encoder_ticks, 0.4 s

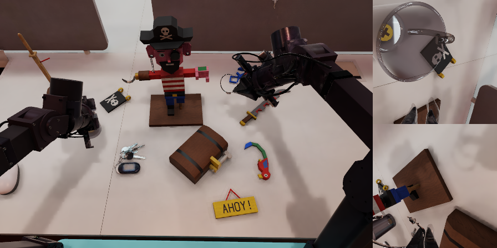R joints 10 104 94 -48 -27 50, 434 -144 167, 34 53 -78, -40 -67 -63, 2. L joints -11 78 55 -23 -11 -105, 376 260 132, 66 6 -75, 74 14 66, 10. Camera -21 -14 690, 54 2 -84, 2 -100 -1
2165,3230,3119,1497,1746,2612,2,1924,2933,2670,1781,1922,848,10

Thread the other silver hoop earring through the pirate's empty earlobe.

2163,3220,3129,1505,1710,2459,0,1860,2919,2646,1754,1867,1017,9
